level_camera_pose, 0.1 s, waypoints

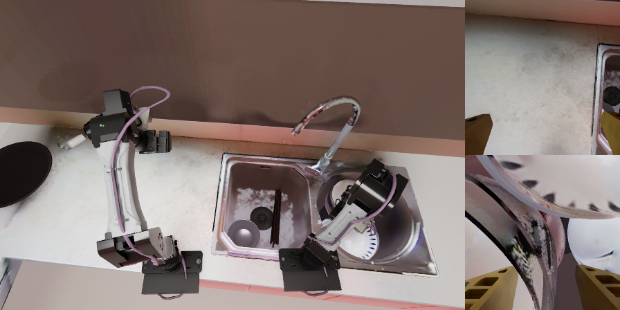R 441 1026 370, 15 98 16, -69 22 -69, 51. L -254 624 440, 1 88 47, 100 -2 2, 94. Camera 1145, 0 84 54, 100 1 0
R610757343515598516431522431051 L436656360501588547600498502094

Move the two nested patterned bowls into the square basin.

R611759343516597517432523430050
